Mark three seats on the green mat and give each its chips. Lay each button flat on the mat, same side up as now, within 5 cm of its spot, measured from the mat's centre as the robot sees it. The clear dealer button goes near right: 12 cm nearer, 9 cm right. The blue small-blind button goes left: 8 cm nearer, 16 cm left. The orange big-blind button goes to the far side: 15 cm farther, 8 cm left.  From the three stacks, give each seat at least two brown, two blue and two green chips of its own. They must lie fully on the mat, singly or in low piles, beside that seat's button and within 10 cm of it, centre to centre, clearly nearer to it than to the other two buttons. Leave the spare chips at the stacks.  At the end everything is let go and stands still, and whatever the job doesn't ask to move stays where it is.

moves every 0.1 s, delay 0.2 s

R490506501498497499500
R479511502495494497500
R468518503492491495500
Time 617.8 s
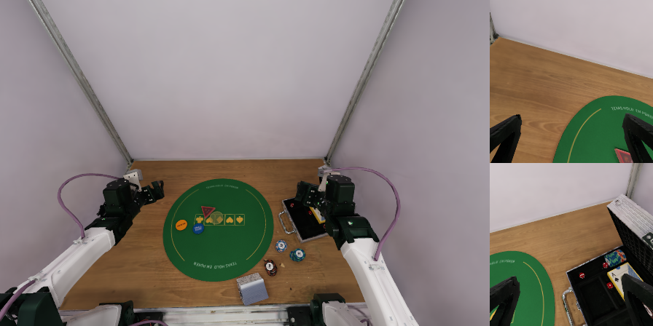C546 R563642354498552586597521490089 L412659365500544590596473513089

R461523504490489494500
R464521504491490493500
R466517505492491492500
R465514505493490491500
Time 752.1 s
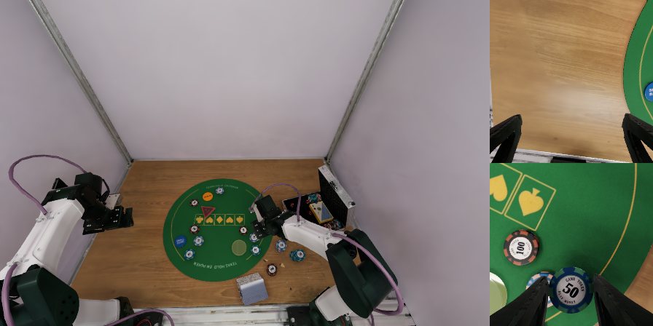C546 R518698344478590538589502546038 L391671327497599516598500521088

R471489533505505500500
R470489533505505500500
R465490538505505499500
R472492529504504499500
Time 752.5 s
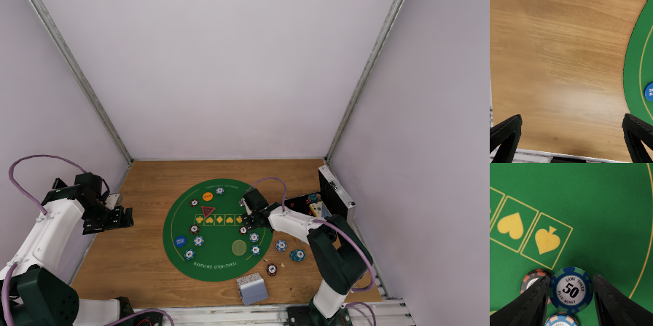C546 R507698353477589540589502546038 L391671327497599516598500521088

R474493527503504498500
R474493527502504498500
R468492533502504498500
R473493527502504498500
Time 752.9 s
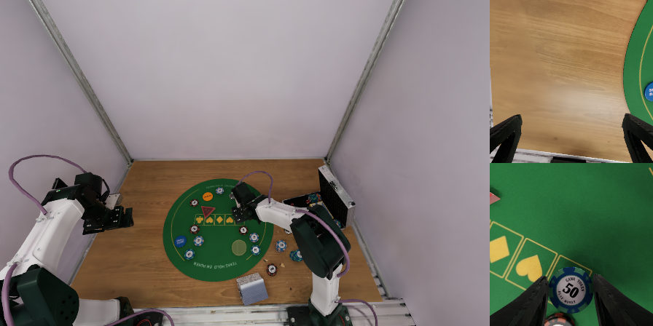C546 R498699360477588541589502546038 L391671327497599516598500521088

R474495524502504497500
R474495524501504497500
R469494530502504497500
R475494525502504498500
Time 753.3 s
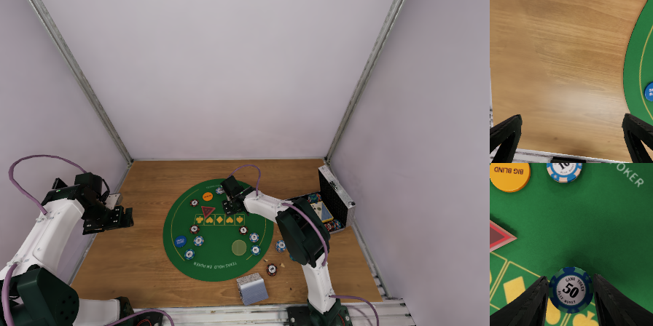C546 R487699368476588541589503546039 L391671327497599516598500521088

R479497520501504497500
R483500516501504497500
R482499518501504497500
R484500516502504497500
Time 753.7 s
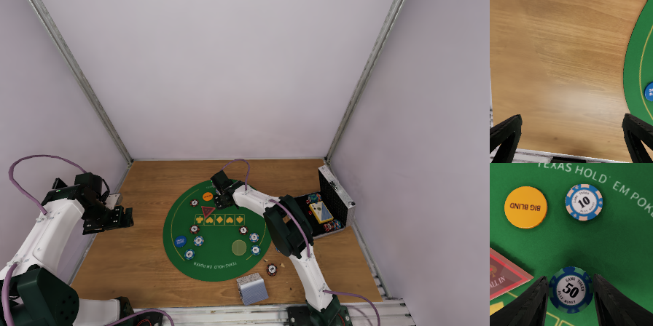C546 R478700375476588541589503545039 L391671327497599516598500521088

R489498512501504497500
R494499508502504497500
R498500505502503497500
R500501504502503497500
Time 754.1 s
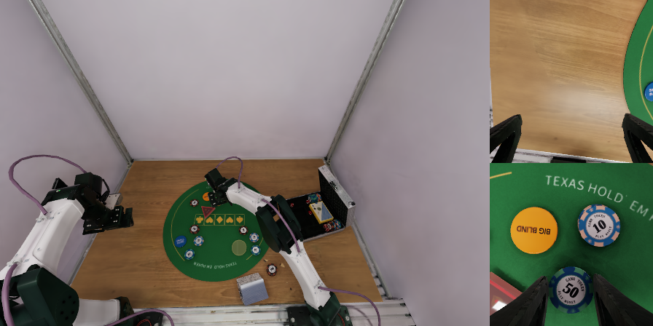C546 R472702379477588541589503545039 L391671327497599516598500521088

R499502504502503498500
R499502505503503498500
R498502505503503498500
R498500506504503499500
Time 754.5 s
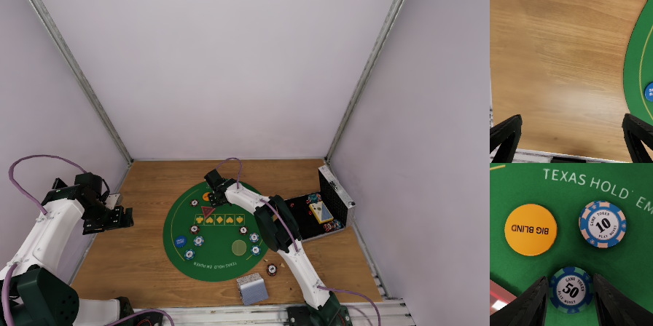C546 R472705379478589540589502545039 L391671327497599516598500521088

R497498506504503499500
R497498506504503499500
R498498505504503499500
R498498505504503499500
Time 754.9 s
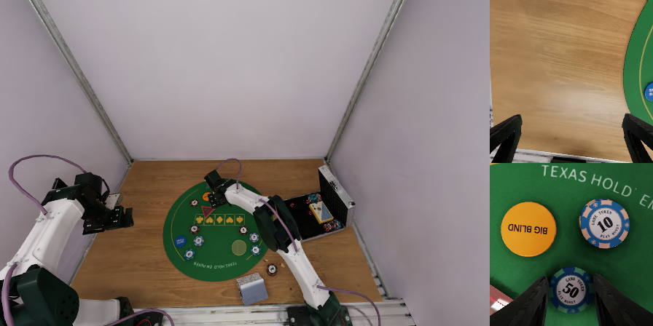C546 R472706379478589540589502545039 L391671327497599516598500521088

R498498505504503499500
R499498504503503499500
R500498503
R500498503
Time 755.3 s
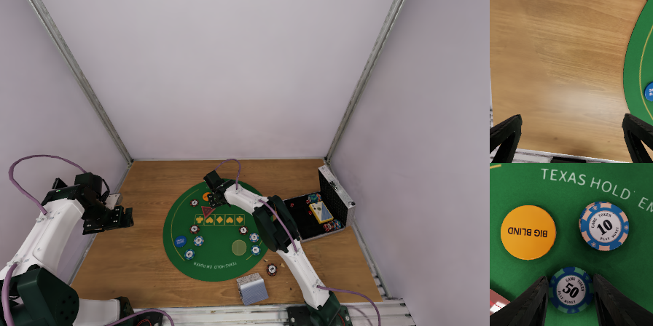C546 R472706380479588542590501544039 L391671327497599516598500521088

R500498503
R500498502
R500498502
R500498502
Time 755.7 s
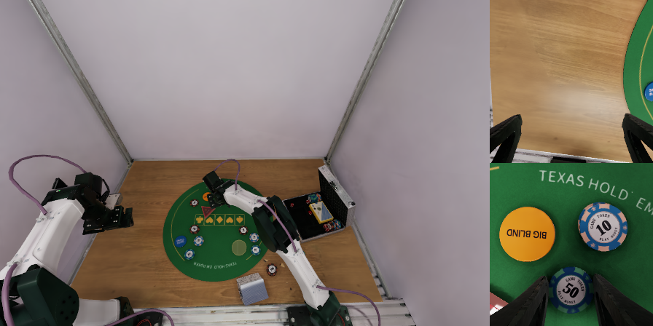C546 R472706380480588543591500542039 L391671327497599516598500521088

R500498502
R500498501
R500498501
R500498500
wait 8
R500498500500499500517
R500498500500499500517
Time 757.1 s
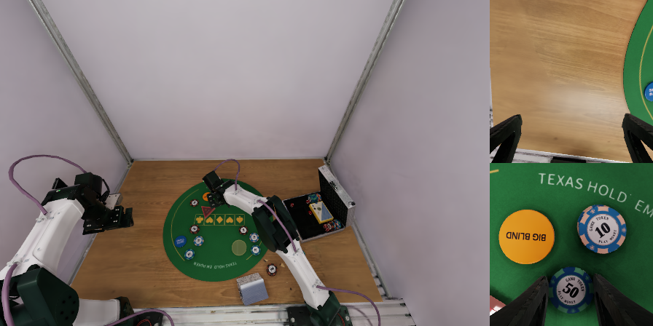C546 R471706380480588544591500542039 L391671327497599516598500521088

R500498500500499500513
hold
hold
hold
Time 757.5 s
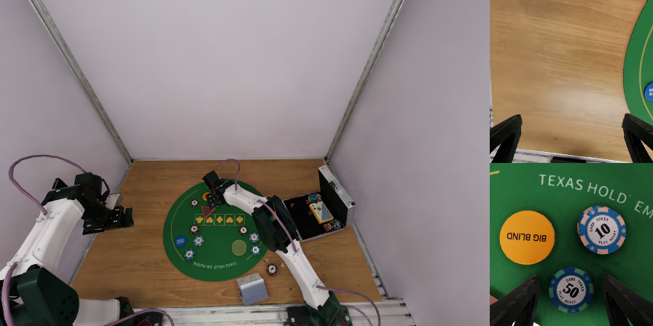C546 R471706381480588544591500542055 L391671327497599516598500521088

R500494499
R500489499
R500483499
R500478499
R504470495
R508464492499500500500
R519465483
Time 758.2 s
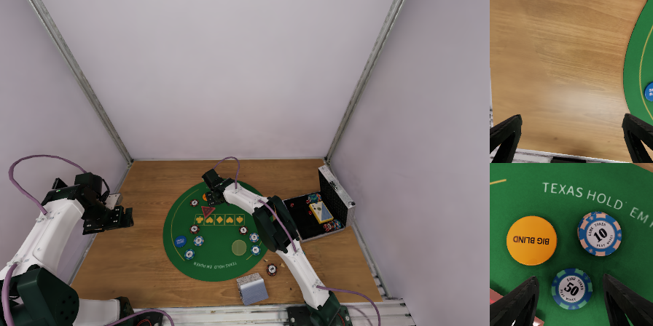C546 R471702381480588544591499542055 L391671327497599516598500521088

R528463476499500500500
R535467470
R538477470
R539488471499500501500
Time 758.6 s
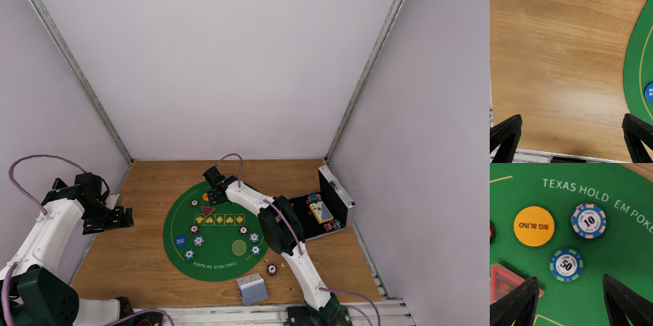C546 R477694375481589542590499543055 L391671327497599516598500521088

R539495472
R528496479
R527494480
R527493479501499502500
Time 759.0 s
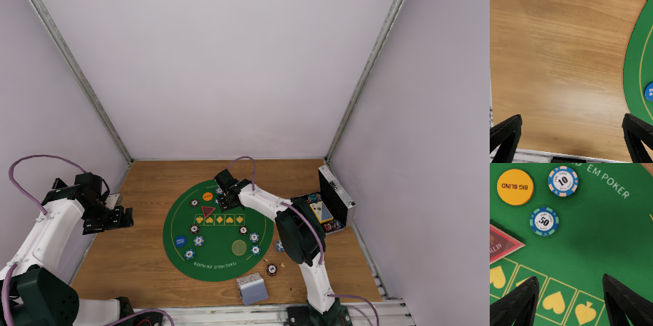C546 R489692367483590540591498542055 L391671327497599516598500521088

R534495473
R528494478
R528494478
R529496477
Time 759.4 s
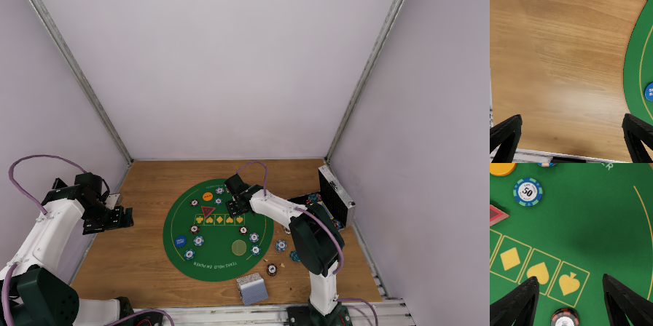C546 R498691360483590539591498542055 L391671327497599516598500521088

R536500470499499501500
R529499476
R528498477
R529500475
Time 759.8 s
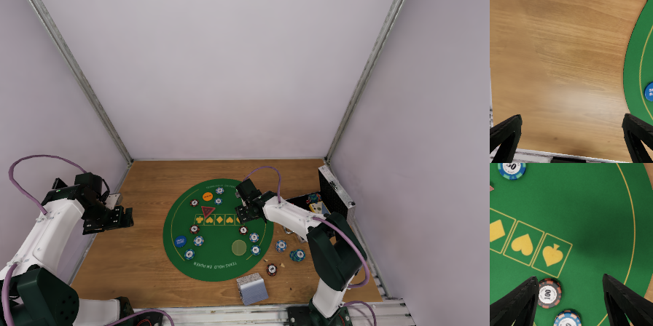C546 R508690354483590540591499542055 L391671327497599516598500521088

R536504467498498500500
R530503474
R529502474498498500505
R530505471497498500505
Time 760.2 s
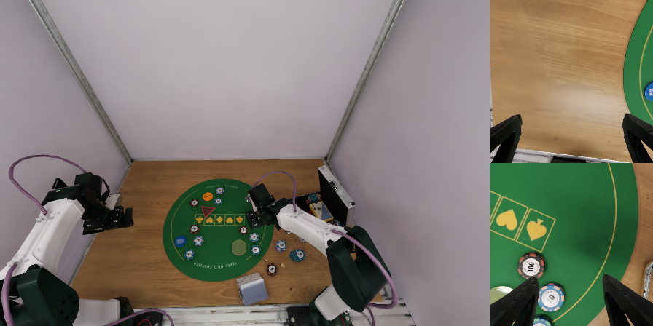C546 R519687347483590541591499541055 L391671327497599516598500521088

R537509464495499499500
R531507468496499499500
R530507468496498499500
R531509466495497499500
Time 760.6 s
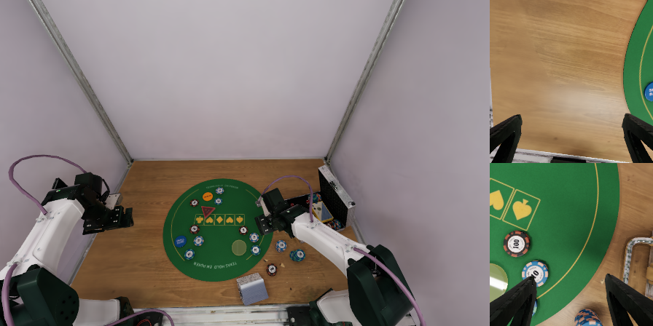C546 R527686342483589542591499541059 L391671327497599516598500521088

R537512460493498499500
R529511465494498499500
R527511465494497499500
R528513463493496499500
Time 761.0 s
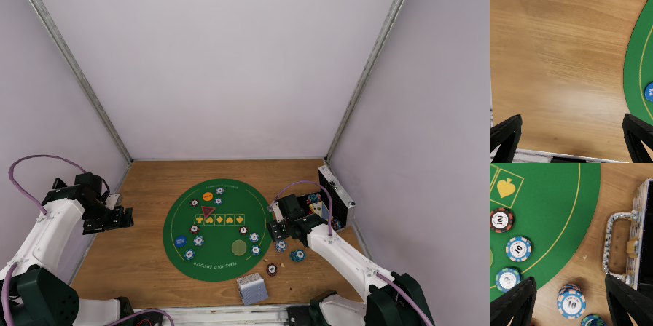C546 R537685336483589542592499539059 L391671327497599516598500521088

R535514459492497499500
R528513464493497499500
R521516465492495500500
R516520467492494500500
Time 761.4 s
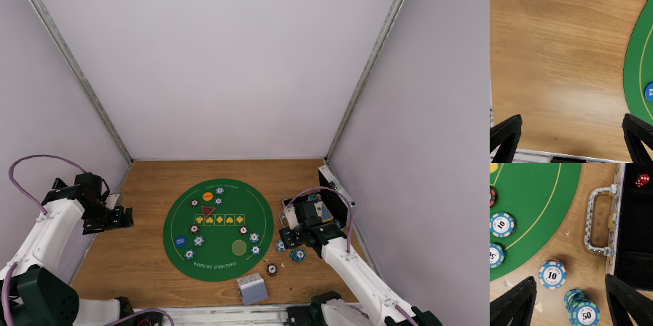C546 R548684329485589543592498538059 L391671327497599516598500521088

R516523468491495500500
R514520471493496501500
R507517477494496501500
R501520481494496502500
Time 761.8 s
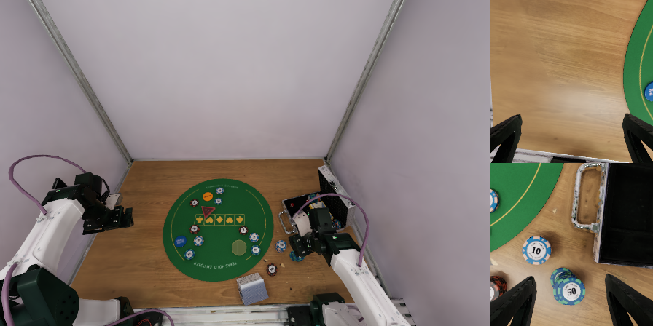C546 R555685324486590541592497539059 L391671327497599516598500521088

R497522485494496502500
R496524487494497502500
R497523489495498502500
R497521492496499502500
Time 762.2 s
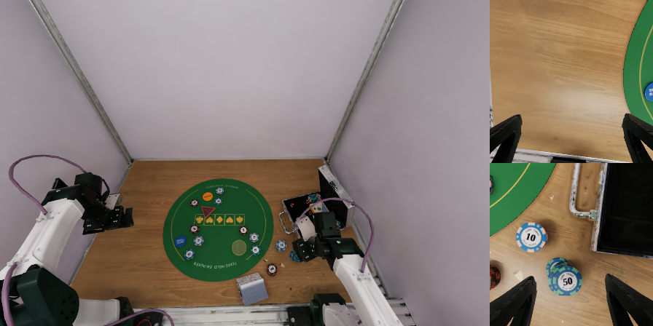C546 R557688321486591539591497541059 L391671327497599516598500521088

R498521493497499503500
R498519494497499503500
R497516494497499503500
R496513495497499502500
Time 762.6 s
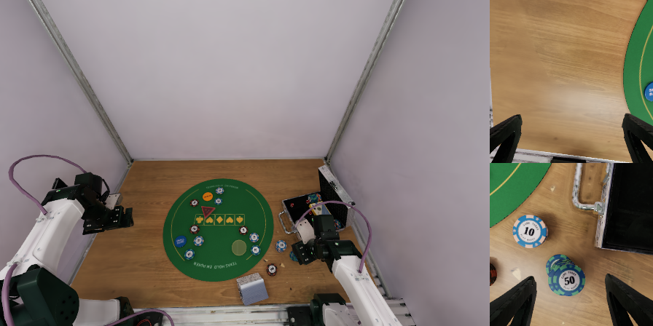C546 R558691320486591538591497541059 L391671327497599516598500521088

R496512495497499502500
R496512494497499502500
R497512493497499502500
R497510493497499502500
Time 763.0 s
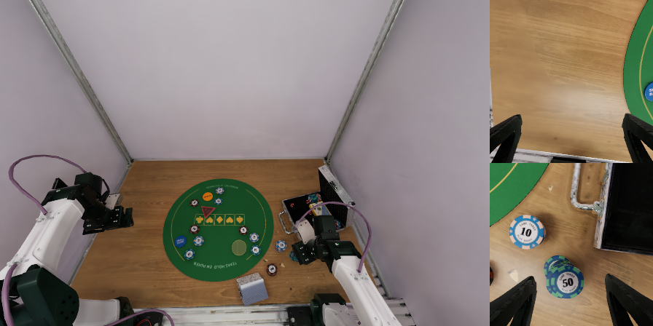C546 R558692320485591538591497541059 L391671327497599516598500521088

R497506496
R498502499
hold
hold
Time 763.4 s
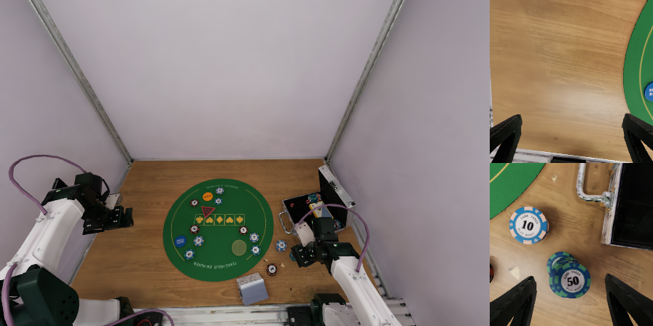C546 R557694318484592536591500542059 L391671327497599516598500521088

hold
hold
R502507499
R505514499
R505515499
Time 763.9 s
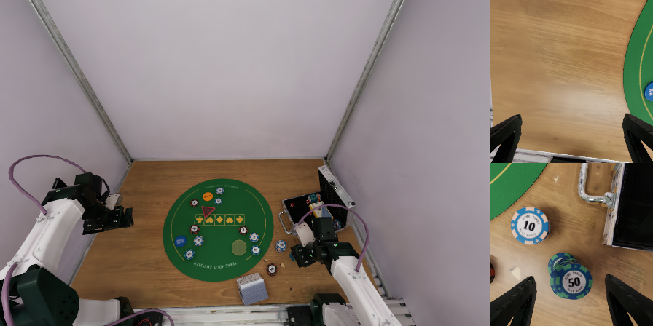C546 R557695318483592535590500543059 L391671327497599516598500521088

R504512501
R501505504
R501502504
R501500503
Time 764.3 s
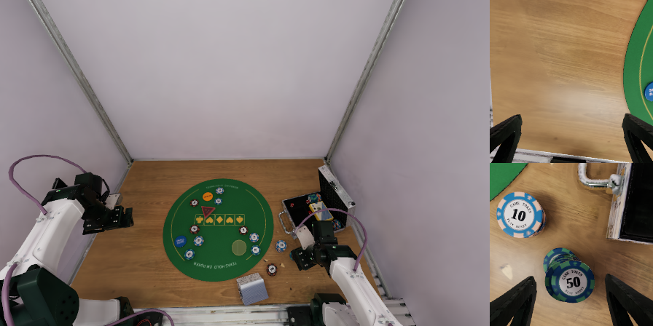C546 R558699317483593534591501542059 L391671327497599516598500521088

R501500502
R501500502500501500495
R501500501500501500495
R501500500500501500494
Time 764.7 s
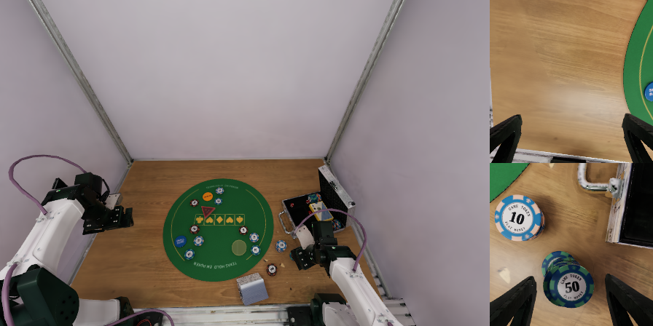C546 R558700318483592535590500543059 L391671327497599516598500521088

R501499501500501500494
R501499501500501500494
R500499500500500500494
R500499500500500500494
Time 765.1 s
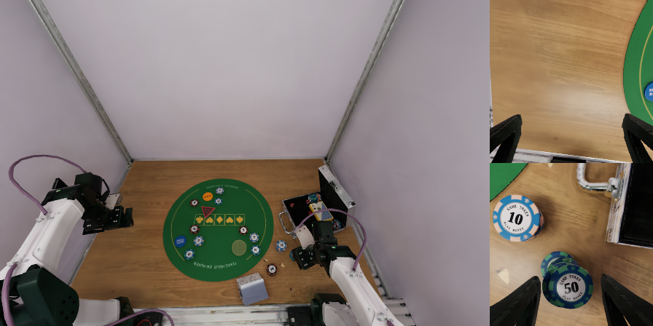C546 R558700318483592535590500543051 L391671327497599516598500521088

R500499500500500500494
R500499500500500500494
R500499500500500500494
R500499500500500500494
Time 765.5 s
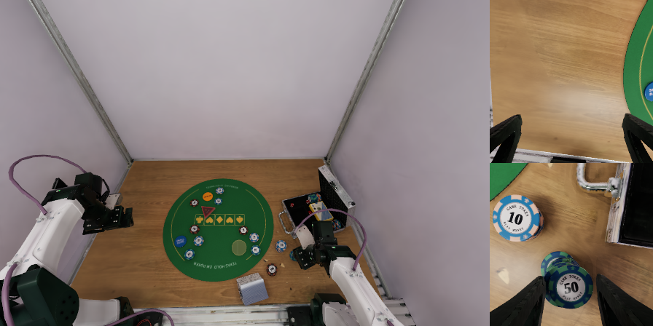C546 R558700318483592535590500543043 L391671327497599516598500521088

R500499500500500500494
R500499501500500500495
R500499500500500500495
R499489501500500500507
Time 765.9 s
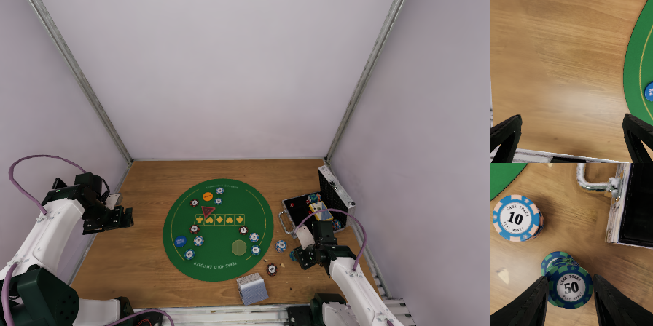C546 R558700318483592535590500543039 L391671327497599516598500521088

R498479502
R487476511
R476476521
R477486518
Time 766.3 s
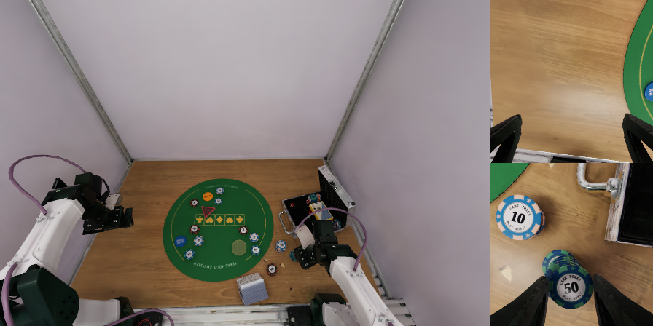C546 R558696319483592535591500542038 L391671327497599516598500521088

R476494520499503499500
R477498525500506499500
R470495534503505498500
R477492532505505499500
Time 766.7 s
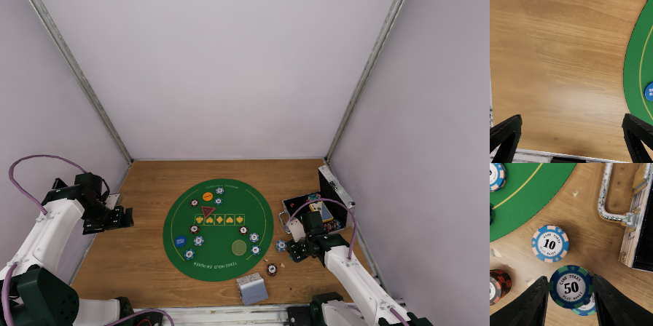C546 R550695321481593531589503546038 L391671327497599516598500521088

R477492534506506499500
R475492535507506499500
R467494539506504499500
R474494532506503499500
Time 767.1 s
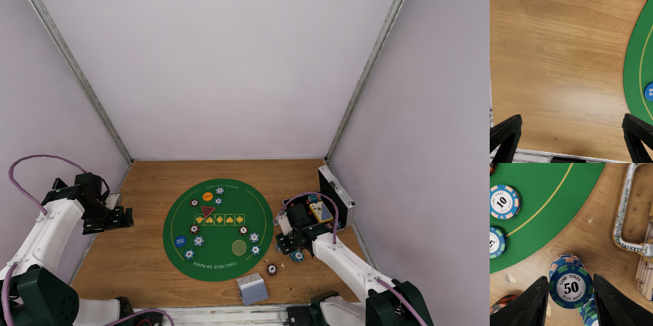C546 R540695328482594530589503545038 L391671327497599516598500521088

R475493533506504500500
R474493533506504499500
R465494538505503499500
R473495530505503499500
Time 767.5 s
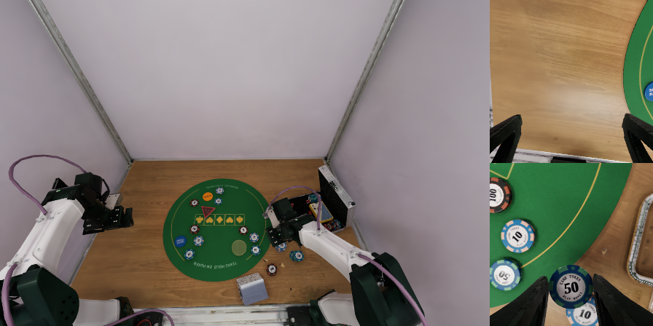C546 R532696334482594530589503545038 L391671327497599516598500521088

R473495530505504500500
R473494530505504499500
R465495536505503499500
R472495528505502499500
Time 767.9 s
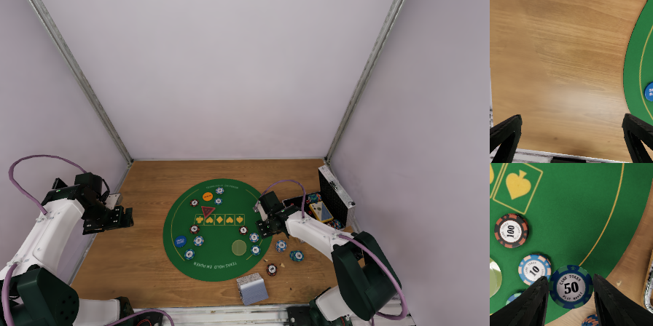C546 R522696342482593531590503544038 L391671327497599516598500521088

R473496527504503499500
R473496527504503499500
R465496534504503499500
R474498524503502498500
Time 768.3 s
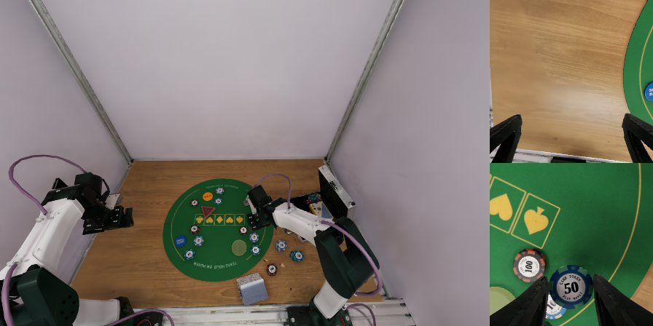C546 R514696349482593532590503544038 L391671327497599516598500521088

R475499522502502497500
R474499522502502497500
R467499529502502497500
R475500521502502497500
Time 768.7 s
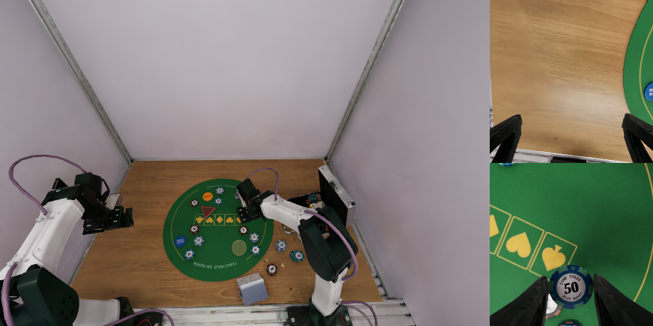C546 R504696356481592533590503544038 L391671327497599516598500521088

R476501519501502497500
R476500519501503497500
R467499527501502497500
R475500519501502497500
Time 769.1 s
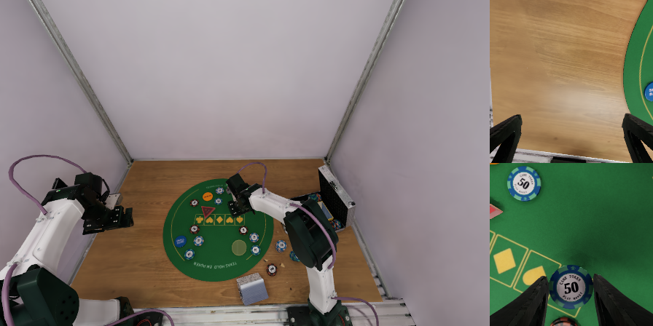C546 R495696363481592533590503544038 L391671327497599516598500521089

R476502517501502496500
R477502517500502496500
R470500524501502496500
R476501518501502497500
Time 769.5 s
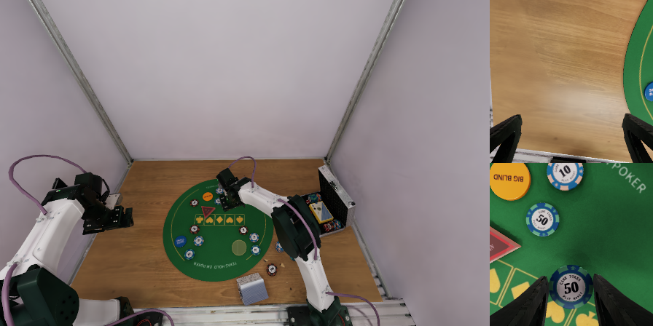C546 R486697370481592533590503544038 L391671327497599516598500521089

R481506511500502496500
R486508507499502495500
R484508511501502496500
R485508509501502496500
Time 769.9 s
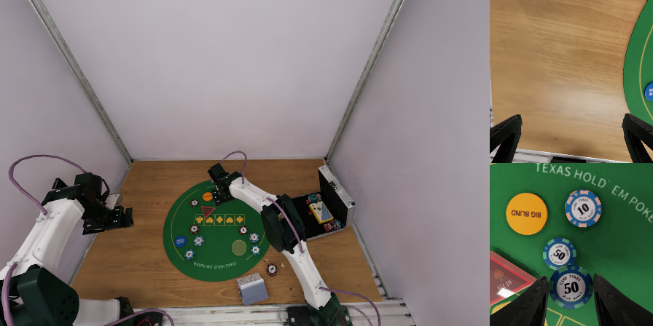C546 R477697377480592534590503544038 L391671327497599516598500521089

R491507504501502496500
R495507502501502496500
R498507500501501497500
R498508501502501497500
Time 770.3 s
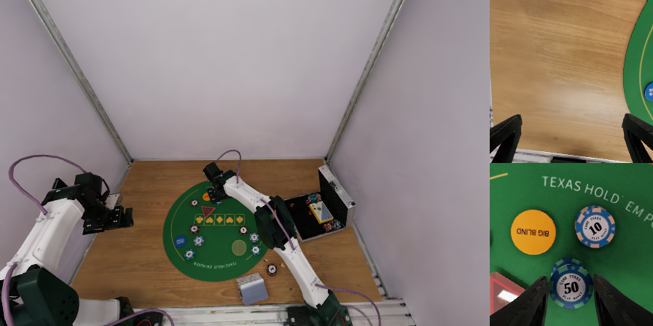C546 R472700380481592533590503544038 L391671327497599516598500521089

R498509501502501497500
R497511501502501497500
R497513502502501497500
R497511502503501498500
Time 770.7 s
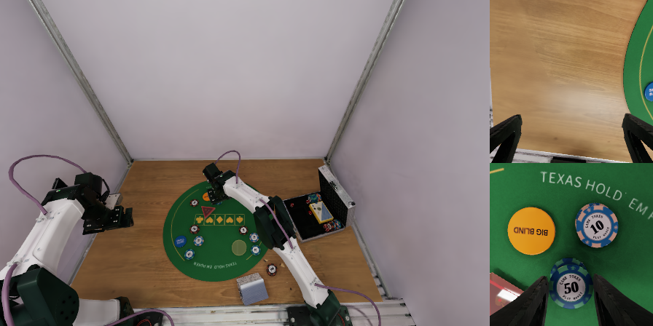C546 R472701380482593532590503543038 L391671327497599516598500521089

R496507503503501498500
R496504502503501498500
R497504501503501498500
R497503501503501498500
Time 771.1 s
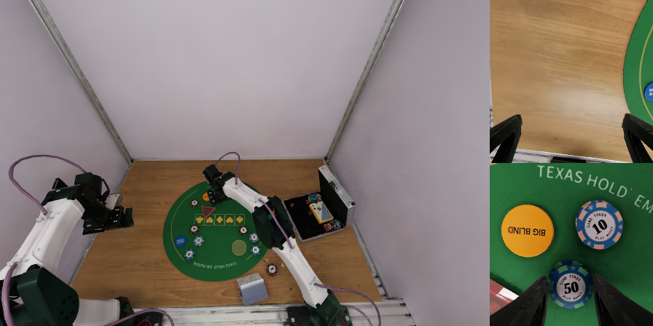C546 R472704380482593532590502543038 L391671327497599516598500521089

R497503501503501498500
R498503501502501498500
R499504500
R501503501
